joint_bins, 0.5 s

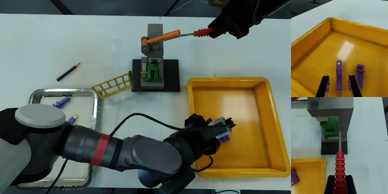R joints -89 -65 72 -70 60 -65 18, 453 -178 238, -1 50 -87, 100 -1 -2, 16. L joints -56 16 -93 -93 -31 45 12, 197 -201 93, 43 -75 -50, -87 -50 0, 31. Camera 139 14 612, 29 0 -96, 1 -100 1

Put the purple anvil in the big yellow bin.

89 95 149 87 137 124 183 0 128 128 128 128 128 128 128 172
